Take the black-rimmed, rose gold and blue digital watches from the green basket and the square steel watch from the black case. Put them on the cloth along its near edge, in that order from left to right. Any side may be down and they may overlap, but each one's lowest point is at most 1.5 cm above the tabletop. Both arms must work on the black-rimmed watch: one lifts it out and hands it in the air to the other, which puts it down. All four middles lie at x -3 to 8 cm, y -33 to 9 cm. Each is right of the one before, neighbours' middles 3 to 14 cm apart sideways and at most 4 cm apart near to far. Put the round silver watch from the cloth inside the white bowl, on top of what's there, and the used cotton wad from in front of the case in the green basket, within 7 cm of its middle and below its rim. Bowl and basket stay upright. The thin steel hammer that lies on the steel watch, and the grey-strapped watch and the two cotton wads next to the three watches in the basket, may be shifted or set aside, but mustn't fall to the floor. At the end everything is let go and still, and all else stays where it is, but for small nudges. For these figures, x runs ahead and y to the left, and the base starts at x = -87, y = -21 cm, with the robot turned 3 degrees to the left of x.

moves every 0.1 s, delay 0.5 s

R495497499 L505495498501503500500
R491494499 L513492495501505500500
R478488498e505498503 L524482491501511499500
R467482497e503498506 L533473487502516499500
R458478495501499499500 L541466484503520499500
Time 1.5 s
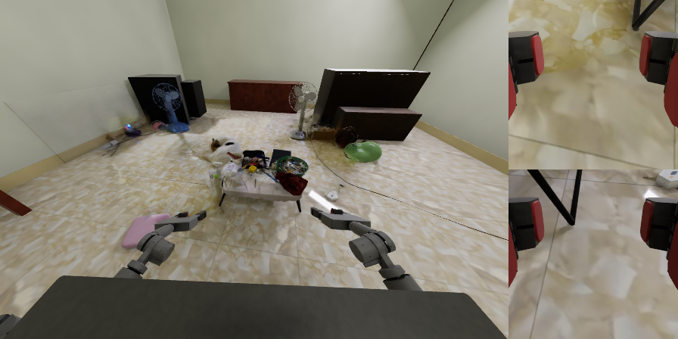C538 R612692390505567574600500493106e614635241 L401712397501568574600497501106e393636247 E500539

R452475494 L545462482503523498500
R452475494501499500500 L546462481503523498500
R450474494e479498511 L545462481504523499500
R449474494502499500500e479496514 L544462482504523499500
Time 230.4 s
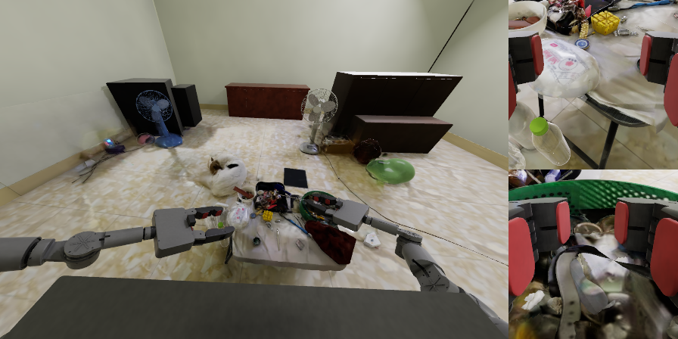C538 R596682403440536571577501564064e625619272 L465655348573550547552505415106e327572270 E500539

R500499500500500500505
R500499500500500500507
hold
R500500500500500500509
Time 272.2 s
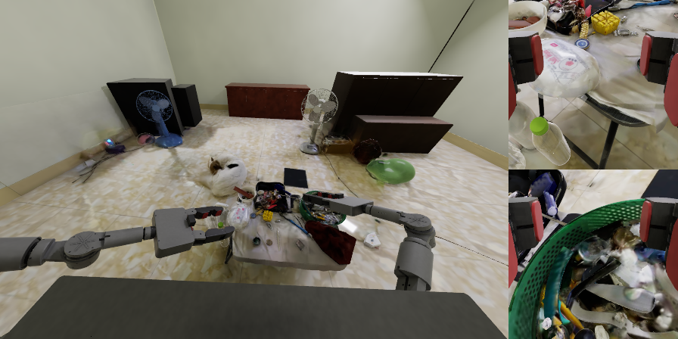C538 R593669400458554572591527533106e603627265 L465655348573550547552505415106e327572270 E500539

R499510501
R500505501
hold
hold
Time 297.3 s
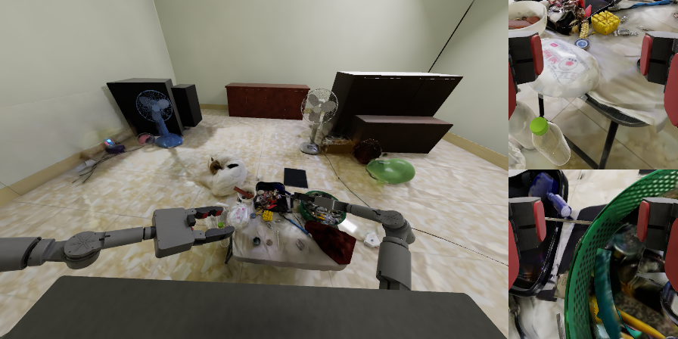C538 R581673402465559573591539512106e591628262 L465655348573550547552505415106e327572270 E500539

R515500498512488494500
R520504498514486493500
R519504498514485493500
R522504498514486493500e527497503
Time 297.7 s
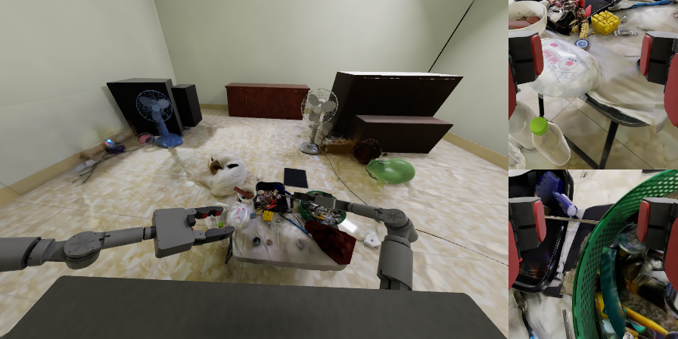C538 R580670400464559572591539514106e593628262 L465655348573550547552505415106e327572270 E500539

R522504498514486493500e527494507
R517503499513488494500
R516501500511490495500
R511501499507493496500
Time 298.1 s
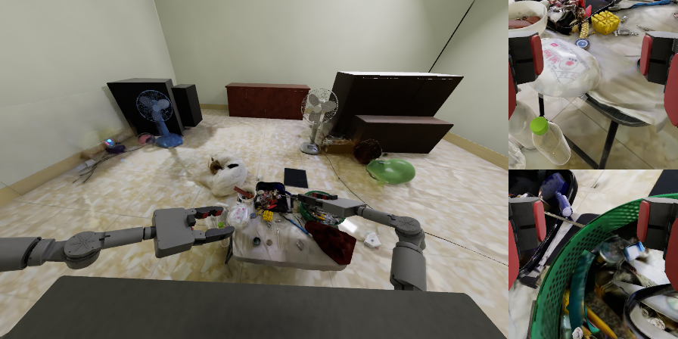C538 R587670399456551574590524537106e602629260 L465655348573550547552505415106e327572270 E500539

R507499500504496498500
R503499500
hold
hold
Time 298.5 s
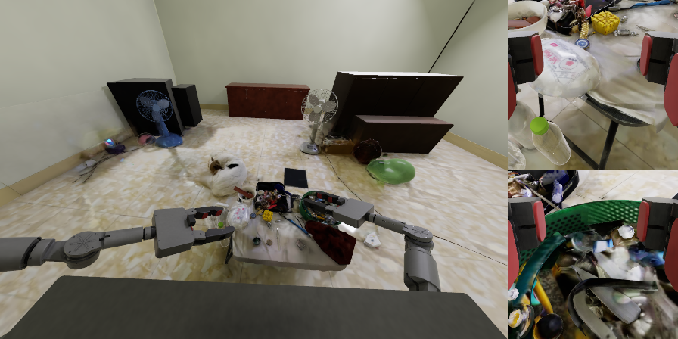C538 R595673398447542573582506556106e613627262 L465655348573550547552505415106e327572270 E500539

hold
R499502502500501500461
R498504504500501500461
R497507506500501500505
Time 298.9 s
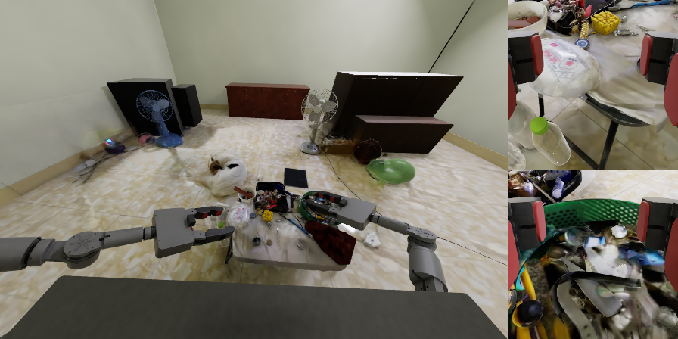C538 R597673398444540572579501561106e618625264 L465655348573550547552505415106e327572270 E500539

R496510507
R496512506500500500492
R497513506500501500507
R498512504500501500508
R499510503
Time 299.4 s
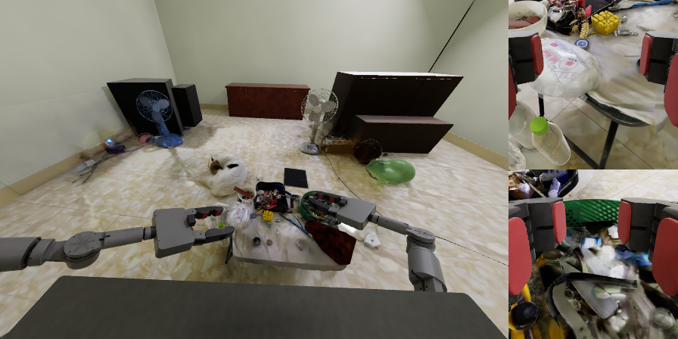C538 R597674399444539573580501560065e618625264 L465655348573550547552505415106e327572270 E500539

R500508502500500500506
R500507501500500500490
R500505500500500500488
R501505500
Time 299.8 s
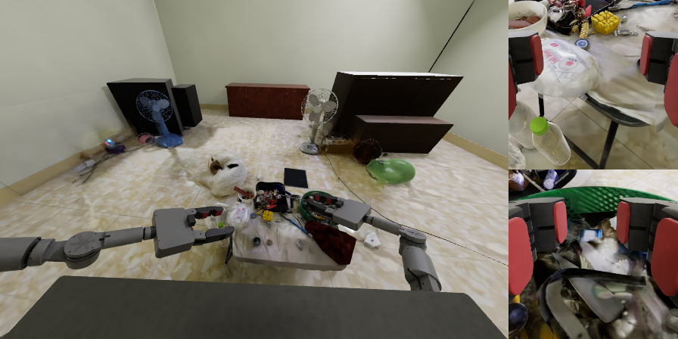C538 R596680401445540573580501560050e617625265 L465655348573550547552505415106e327572270 E500539

R501502500
R501501500500500499487
R500501500500500500485
R500502500500500500494
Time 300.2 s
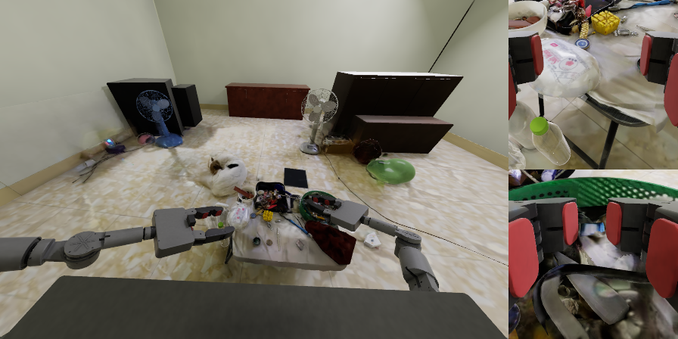C538 R595682402445539574580501560036e618624267 L465655348573550547552505415106e327572270 E500539

R500501500500500500506
R500501500500500500494
hold
R500500500500500500506
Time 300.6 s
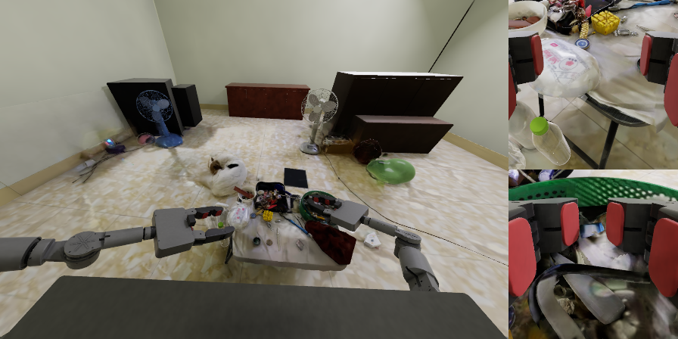C538 R595683403445539574580501559020e618624267 L465655348573550547552505415106e327572270 E500539

R500500500500500500505
hold
R500500500500500500506
R500499500500500500506
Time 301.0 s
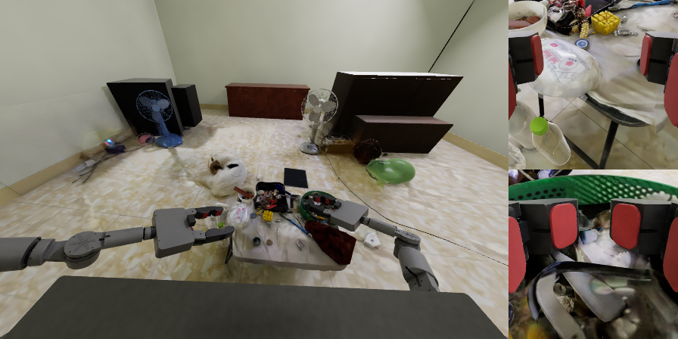C538 R595683403445539574580501559007e618624267 L465655348573550547552505415106e327572270 E500539

R500500500500500500505
R500500500500500500506
R500499500500500500506
hold
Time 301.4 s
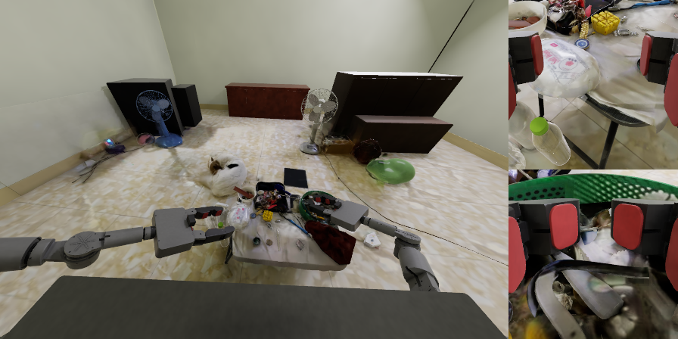C538 R596683403445539574581501559011e618624267 L465655348573550547552505415106e327572270 E500539

R500500499500500500506
R500500500500500500506
hold
hold
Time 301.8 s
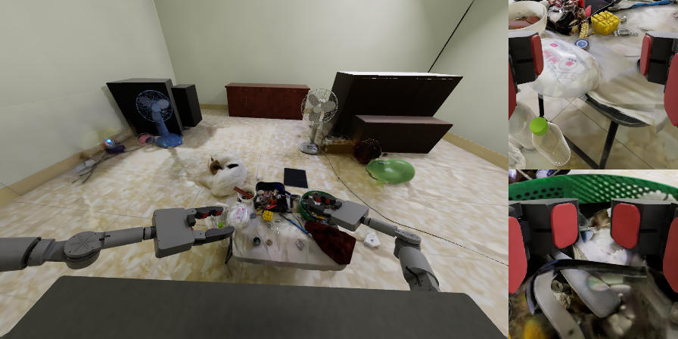C538 R596683403445539574581501559013e618624267 L465655348573550547552505415106e327572270 E500539

R501500500500500500506
hold
hold
R500499500500500500506
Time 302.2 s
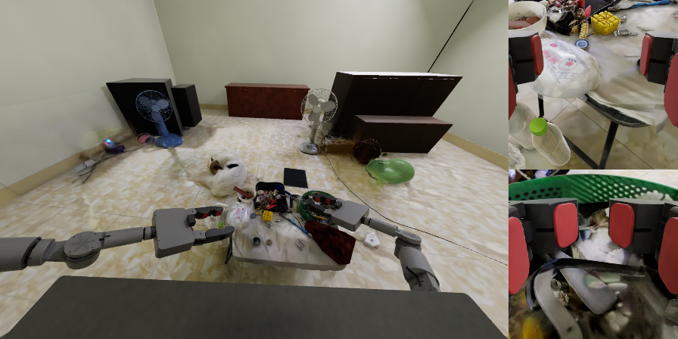C538 R596683403445539574581500559013e618624267 L465655348573550547552505415106e327572270 E500539

hold
hold
R500500499500500500506
R500499500500500500505
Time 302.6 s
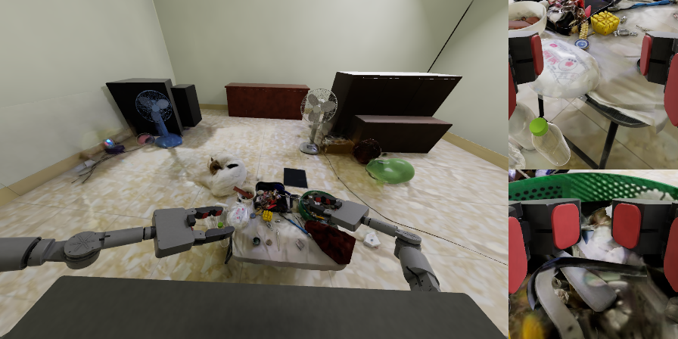C538 R596683403445539574581500559007e618624267 L465655348573550547552505415106e327572270 E500539

R500500500500500500505
R500500500500500500506
hold
hold
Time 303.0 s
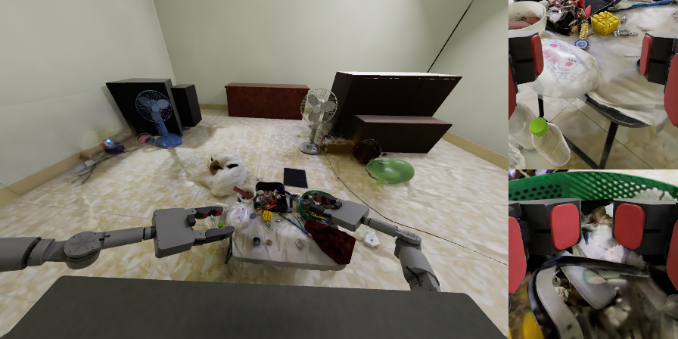C538 R597683403445539574581500559010e618624267 L465655348573550547552505415106e327572270 E500539

R500500500500500500506
R500499500500500500506
hold
R500500500500500500506
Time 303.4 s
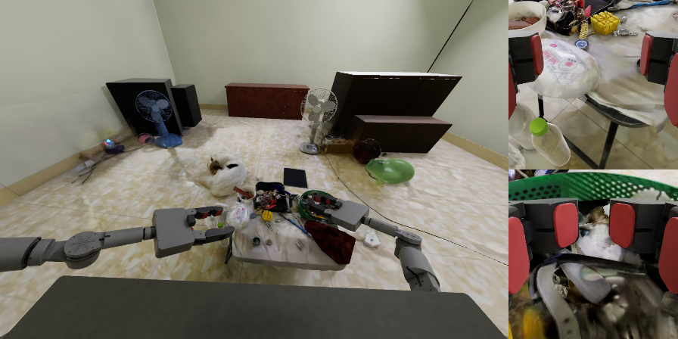C538 R596683403445539574581500559013e618624267 L465655348573550547552505415106e327572270 E500539

R500500500500500500506
hold
R500499500500500500506
R500499500500500500506
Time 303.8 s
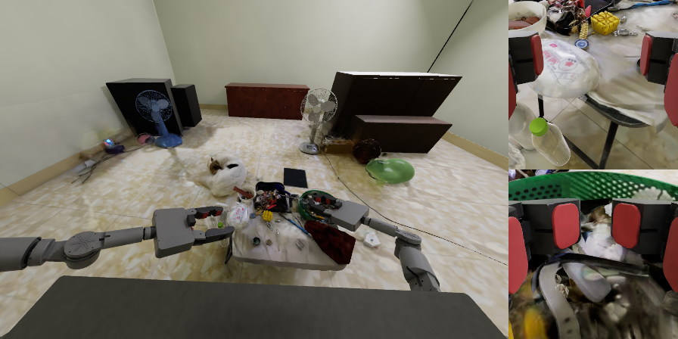C538 R596683403445539574581501559007e618624267 L465655348573550547552505415106e327572270 E500539

hold
R500500500500500500506
R500500500500500500506
hold
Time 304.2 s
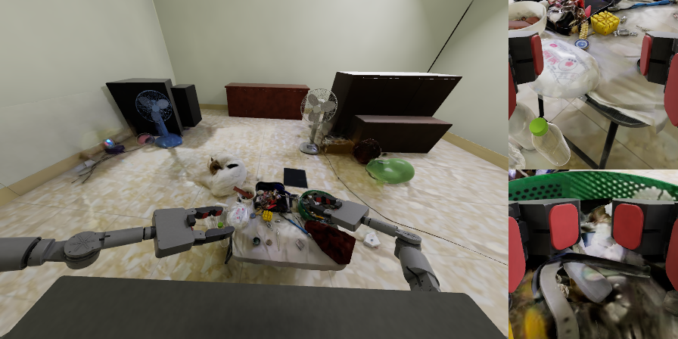C538 R596683403445539574581501559011e618624267 L465655348573550547552505415106e327572270 E500539

hold
R500499500500500500506
R500499500500500500505
hold
